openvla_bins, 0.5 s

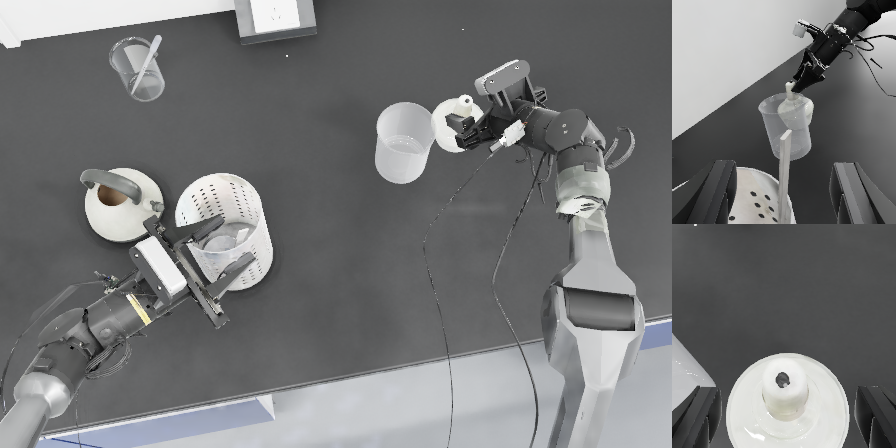R 222 -185 1027, -44 -33 84, 82 -52 22, 65. L -136 24 825, 78 -54 33, 59 81 -7, 45. Camera 990, 0 -39 -92

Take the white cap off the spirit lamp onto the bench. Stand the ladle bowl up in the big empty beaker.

125 125 138 128 128 128 165 135 123 133 126 128 127 114
